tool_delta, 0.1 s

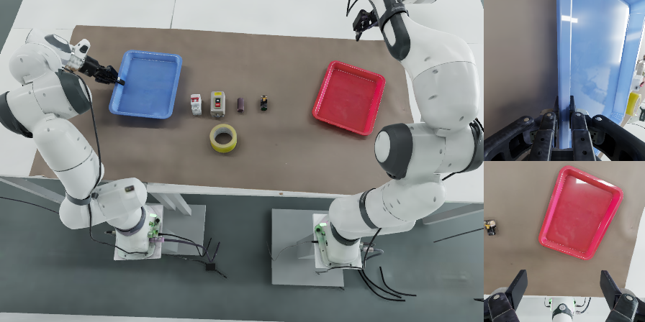R 435 756 713, 1 100 -3, 100 -1 -2, 88. L -511 1088 771, 67 74 -6, 74 -67 -7, 12. Camera 1142, 1 94 35, 100 -2 0

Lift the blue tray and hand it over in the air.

R500500500500500500499 L496541455496501500488
